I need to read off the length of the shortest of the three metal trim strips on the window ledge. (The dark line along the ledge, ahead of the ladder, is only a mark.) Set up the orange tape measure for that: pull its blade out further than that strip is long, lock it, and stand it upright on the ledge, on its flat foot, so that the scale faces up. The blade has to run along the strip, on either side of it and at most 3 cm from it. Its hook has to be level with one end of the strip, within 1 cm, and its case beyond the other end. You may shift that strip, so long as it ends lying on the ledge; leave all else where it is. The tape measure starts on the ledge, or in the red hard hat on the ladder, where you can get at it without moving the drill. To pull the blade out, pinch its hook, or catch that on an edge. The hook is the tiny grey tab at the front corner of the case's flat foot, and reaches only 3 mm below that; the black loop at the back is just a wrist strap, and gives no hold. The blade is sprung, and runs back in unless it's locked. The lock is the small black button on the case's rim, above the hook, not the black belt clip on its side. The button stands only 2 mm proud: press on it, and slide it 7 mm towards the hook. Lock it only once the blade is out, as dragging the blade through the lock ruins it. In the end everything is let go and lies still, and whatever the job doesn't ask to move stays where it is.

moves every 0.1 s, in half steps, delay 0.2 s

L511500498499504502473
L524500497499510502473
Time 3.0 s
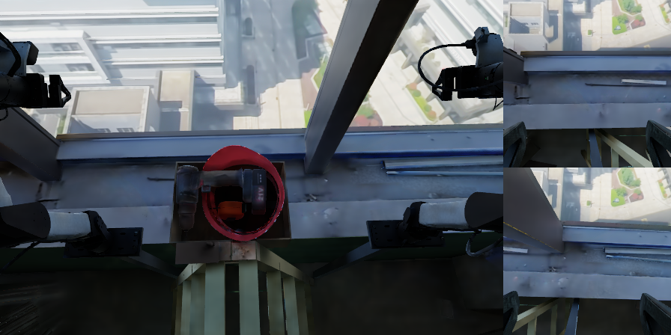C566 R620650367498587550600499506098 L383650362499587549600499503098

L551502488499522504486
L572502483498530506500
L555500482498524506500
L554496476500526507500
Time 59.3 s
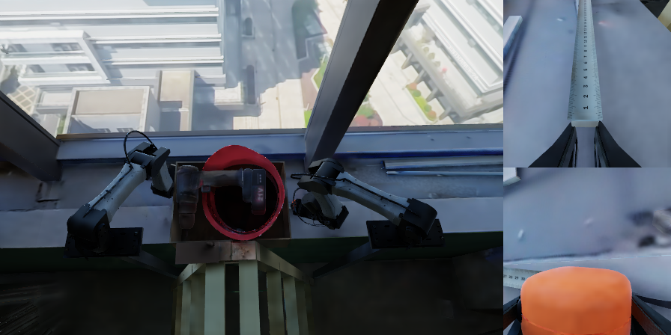C566 R552826347463583542590544493075 L457828358587548491490500400017

R499518497 L500514500
R497516498 L500512500
R496514499499500494500 L500508500
R494512501498500489500 L499506502
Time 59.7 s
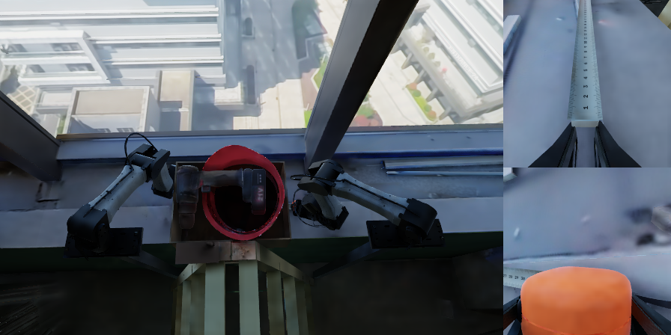C566 R552827346462583542590544493075 L458830358588547491490500401017

R493508503500500486500 L501504503
R495508504499500483500 L501502503
R493510503499500483500 L499502504
R493510503499500483500 L499502504
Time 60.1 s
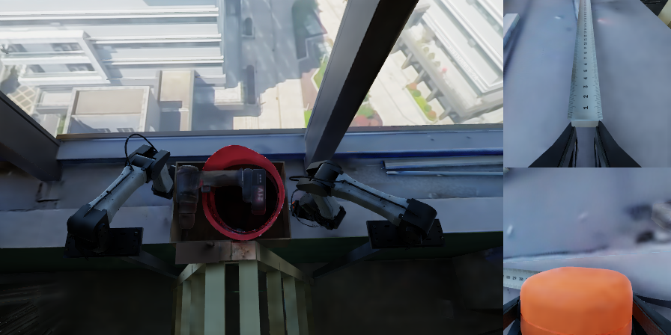C566 R552828346468585541592538493075 L458830357588547491490499401017

R496512502499500483500 L499502504
R497514501498500482500 L499502504
R497514501498500482500 L501500503
R498516499498500482500
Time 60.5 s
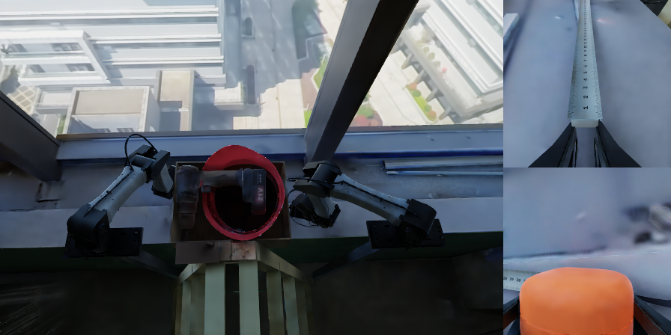C566 R551829346476588541595529492076 L458830358588547491490500401017

R498518499498500482500
R498518499496498481500
R498518499496496485500
R498516496496496492500
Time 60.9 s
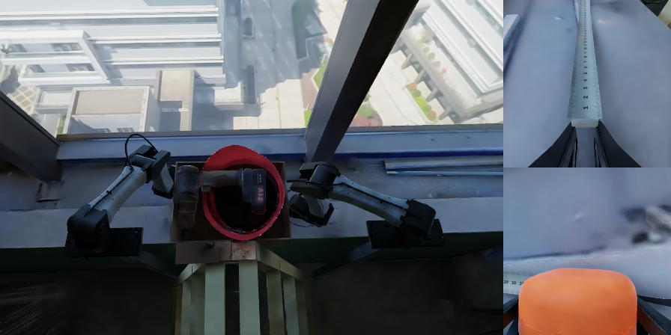C566 R551829347486590541598519491077 L458830358588547491490500401017

R498514496497496498500
R499514497497496498500
R501514496496496499500
R501514496496496499500 L498502503
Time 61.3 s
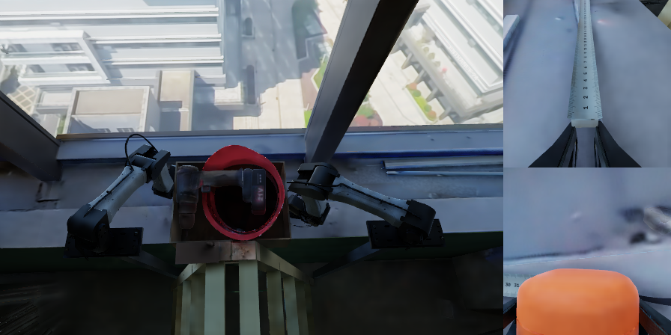C566 R551830347488590541598517491076 L458830358588547491489500401017

R501514496496496499500 L499502504
R501514496496496499500 L499502504
R501514496496496499500 L498502503
R498514496496496499500 L498502503
R501514496496496499500 L498502503
R501514496496496499500 L498502503
R501514496496496499500
R499508497496496499508 L498502503499498502520
R500504500496496499500 L499502502499498502520
R500502500 L489498502499498502514
R494502501 L484494502
R494484506499498504500 L462480506
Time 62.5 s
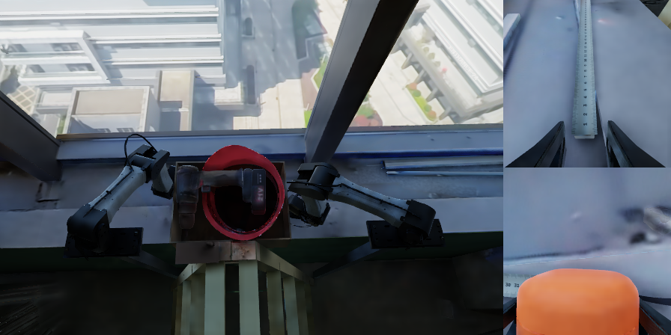C566 R551830347488590541598517492077 L457830357588547491491498400035

R493466510503498507500 L448462516506502499500
R490458522503498507500 L444440530515504496500
R465448546506498513500 L447428537522508493500
R436446563508496520500 L460432538524510492500
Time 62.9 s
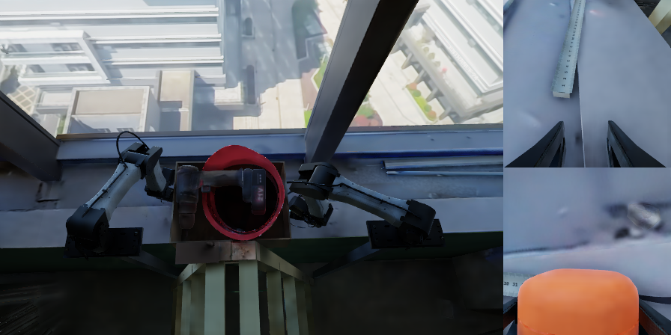C566 R557829344492592539599512491076 L447828353586549490494489401035

R419448586509494523500 L460434531526510493500
R413452598508490524500 L456434519523510494500
R416456593505490525500 L461442515519508496500
R407462604505488525500 L470454523522508496500
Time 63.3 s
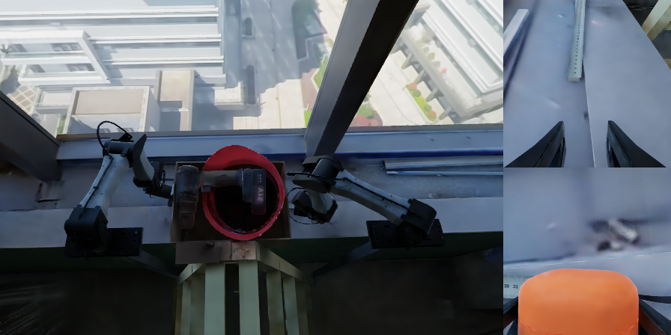C566 R559826350492591540599513490076 L438818355587548489493490401035

R399466613505486525500 L477460523519508496500
R399464598507488526500 L486472522516506498500
R407460578509490526500 L494480520516506498500
R410468574507490522500 L499486519512504501500
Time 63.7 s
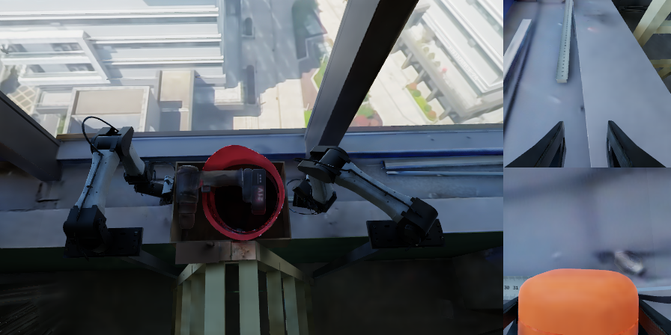C566 R556826360490591539599514492076 L433813356588547490492495400035

R409478583506490521500 L502488516509504501500
R407478592509492523500 L502488518507502500500
R417482584508494520500 L502490523507502500500
R434490564503494517500 L501492520507502500500
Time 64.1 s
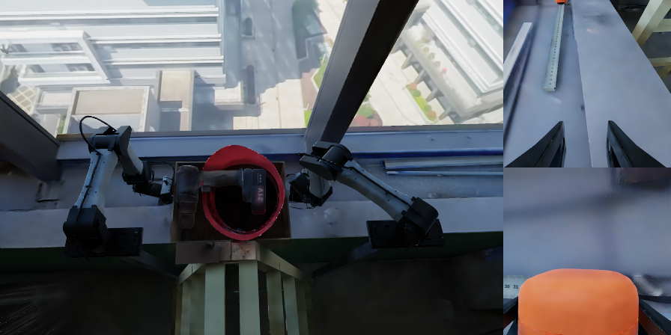C566 R551826367487591540599516494076 L433812355588547490491497400035

R443494553503494517500 L501494513
R446494548503494517500 L502498504
R448492545503494514500
R447488544504494515500
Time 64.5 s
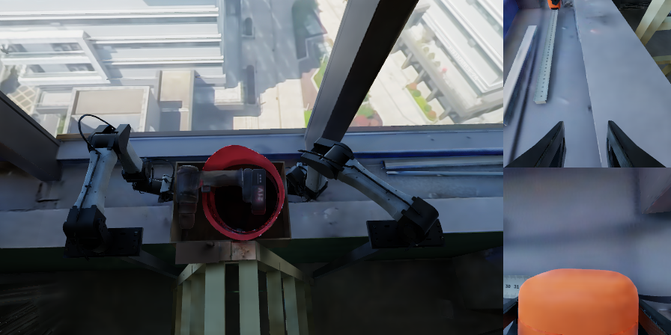C566 R549828371487591540599516495076 L433811358588547491490500400035

R445486547503494517500
R446486548503496517500
R446486548503496517500
R448484542505496518500
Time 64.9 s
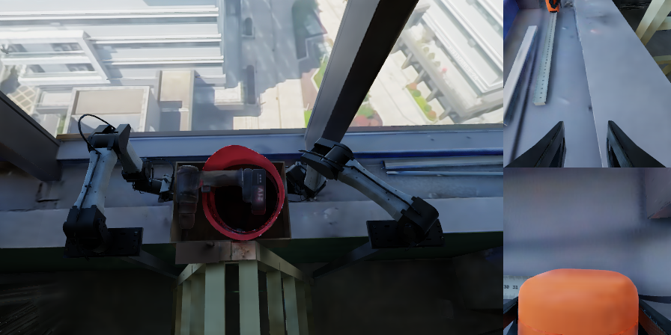C566 R548830373488591539599515496076 L433811358588547491490500400035

R448482538505496518500
R452480536504496515500
R452480536504496515500
R452478536504496515500
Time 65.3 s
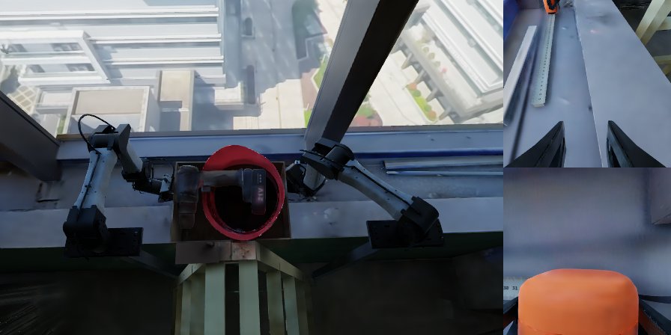C566 R547830374487591540599516496076 L433811358588547491490500400035

R452478536506496516500
R458480530504496515500
R470484521502498511500
R478486514502498508500
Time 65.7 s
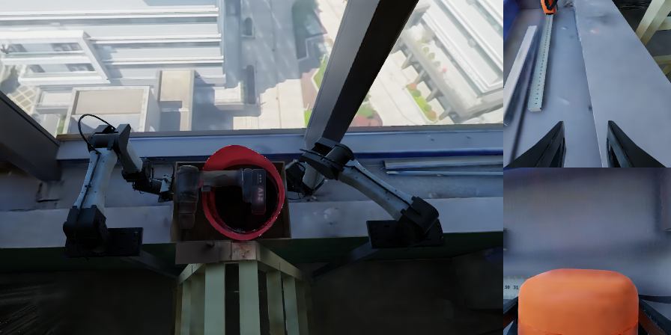C566 R544829376484590540598519497076 L433811358588547491490500400035

R484488513
R488488511
R491490511
R491490511
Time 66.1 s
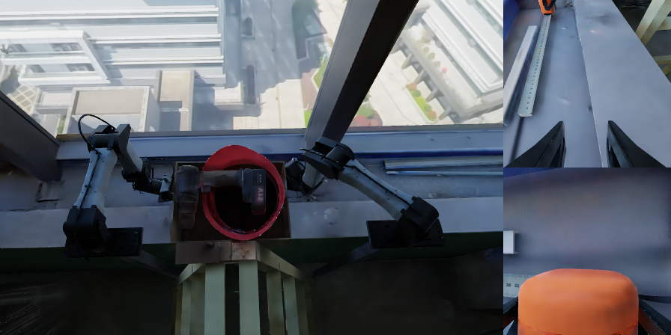C566 R543829377481590540598521498076 L433811358588547491490500400035

R492490509
R492490509
R492490509
R493492507
R493492507
R496494507
R498496503
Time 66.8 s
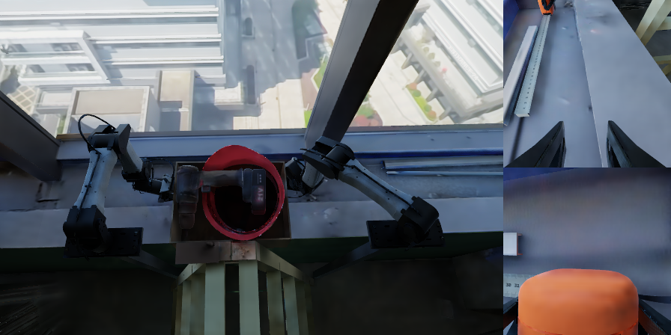C566 R542828378481589540597522498076 L433811358588547491490500400035

hold
hold
hold
hold
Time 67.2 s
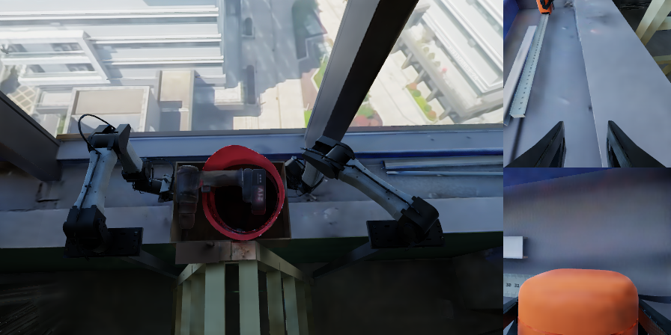C566 R541828378480589541597523498076 L433811358588547491490500400035

R499504502501500496500
R495506504502500494500
R493510507502500489500
R498516503503500488500
R504522498503500485500
R512532486501500484500
R518542476498498484500
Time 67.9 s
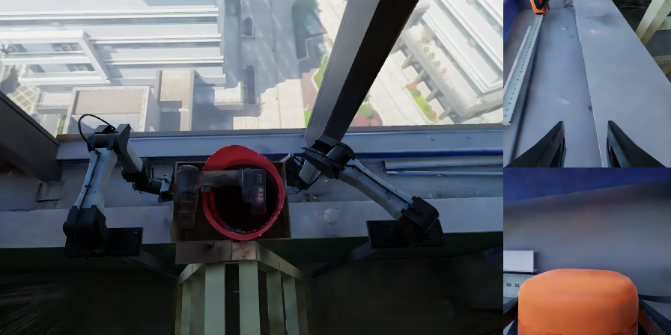C566 R538826384482588543598522498076 L433811358588547491490500400035

R527546467497498486500
R537552459496498485500
R540556454494500484500
R537552455494500484500
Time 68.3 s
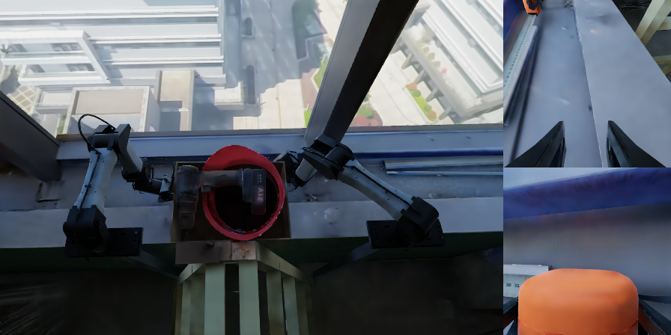C566 R535826386482587545598521498076 L433811358588547491490500400035

R533546457494498487500
R531542461494498487500
R533542462493500488500
R533542462495500489500
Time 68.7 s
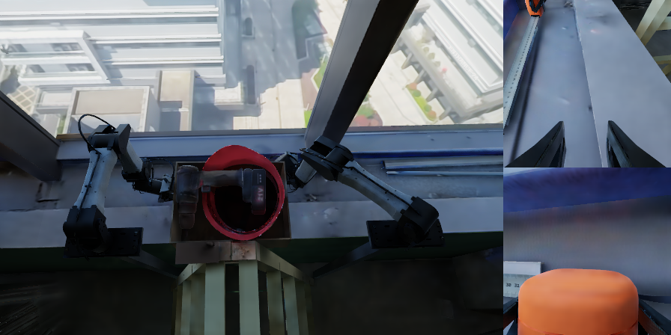C566 R536827385484588545598519498076 L433811358588547491490500400035

R534542460495500489500
R532538463495498489500
R521524476496500492500
R510508492
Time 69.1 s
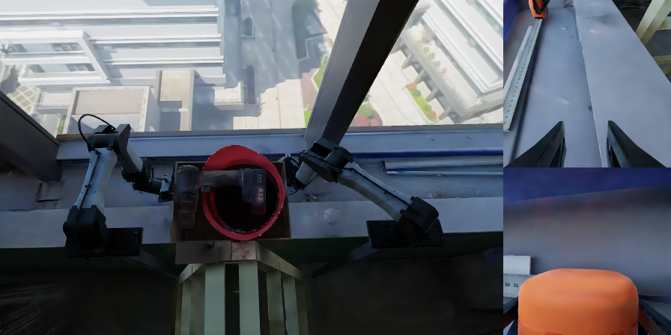C566 R539831382486589543599516499076 L433811358588547491490500400035

R507504497
R505504496
R507504497
R507504497
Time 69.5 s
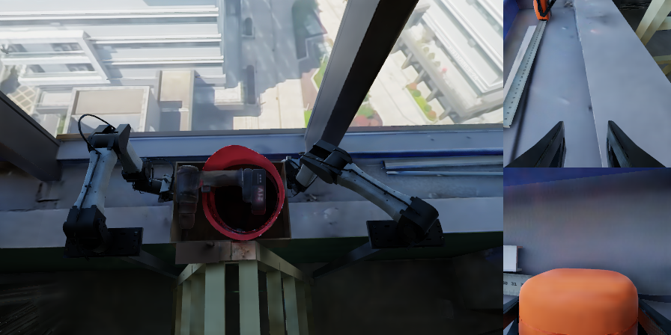C566 R539832381487589543599515499076 L433811358588547491490500400035

R507504497
R505504496
R505504496
R505504496
R505504496
R505504496
R492486509502500504500
R477468521504500508500
R479462517505500511500
R478456514503498514500
R483460503501498513500
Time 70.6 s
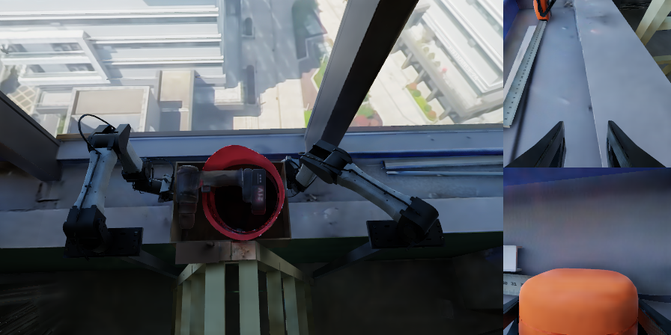C566 R539831381487589543599515499076 L433811358588547491490500400035

R482464498500498514500
R481470499499496512500
R480474501497498508500
R480478501498498506500
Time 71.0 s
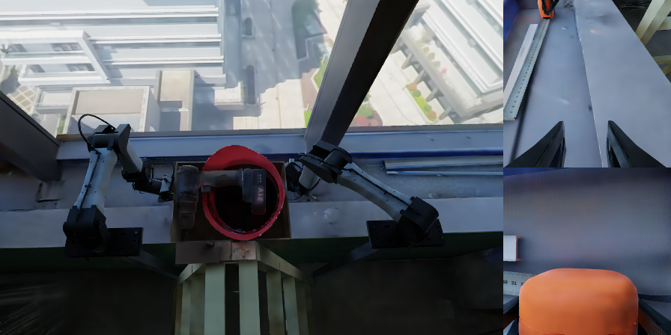C566 R542831378486589543599516499076 L433811358588547491490500400035

R480480501498498506500
R482486502498498503500
R482492502498498499500
R481490504
R481494504
R483500501497498501500
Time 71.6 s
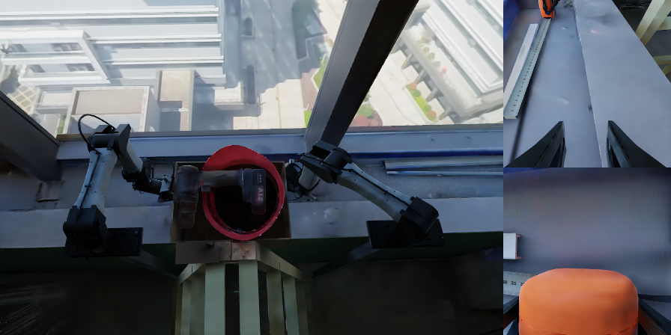C566 R542832378489590543599513499076 L433811358588547491490500400035

R482500502
R483502501
R483502501498496506500
R483500501498496506500
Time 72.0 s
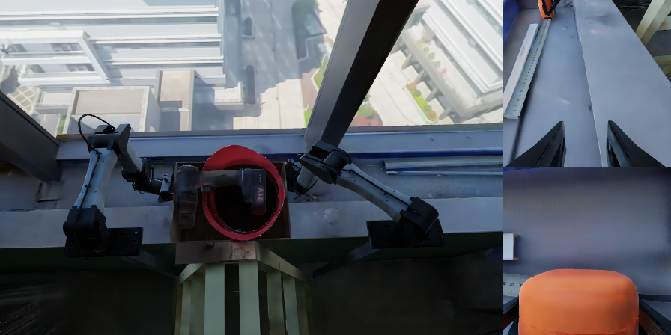C566 R542832378491590543599511498076 L433811358588547491490500400035

R484500499498496506500
R483500501498496506500
R483498501497496508500
R484500499497496508500
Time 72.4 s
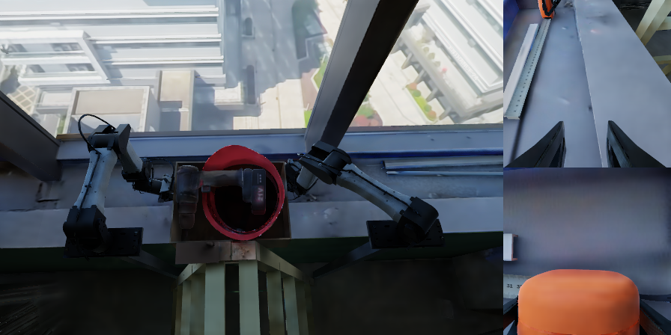C566 R542832378491590543599510498076 L433811358588547491490500400035

R484498499497496508500
R484498499498498506500
R486498500498498506500
R486498500498498506500
R486498500498498506500
R486498500498498506500
R486498500498498506500
R486498500498498506500
R486498500498498506500
R493498500501496503500
R497500501500496500500
R500500500
R500500500503496499500
hold
R500500500503494499500
R501500498503492499500
R501500498503492499500
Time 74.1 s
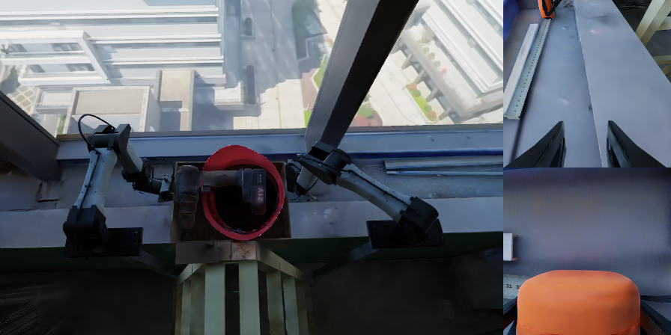C566 R542832378491590543599510500076 L433811358588547491490500400035

R502498497501492498500
R502498497500494500500
R502498497
R503498495
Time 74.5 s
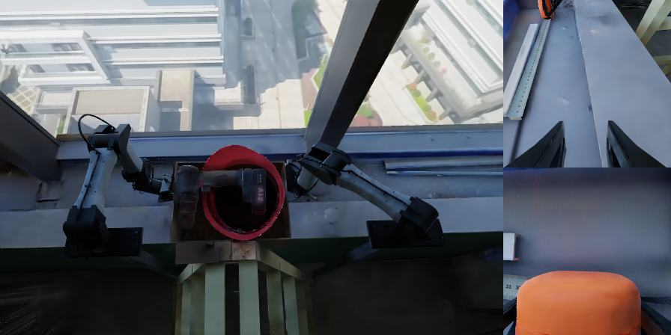C566 R542832378490589545599510503076 L433811358588547491490500400035

R503498495
R505498496
R505498496
R505498496
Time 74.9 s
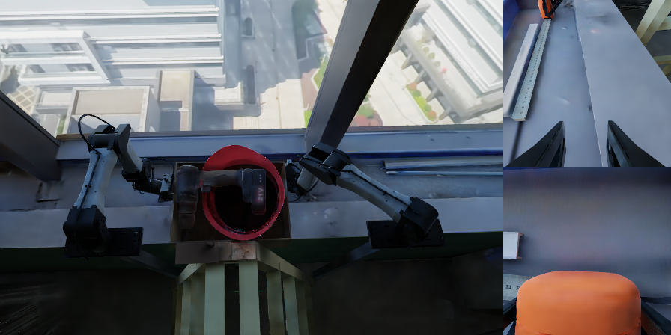C566 R541832378488589545599511504076 L433811358588547491490500400035

R505498496
R505498496
R504498498
hold
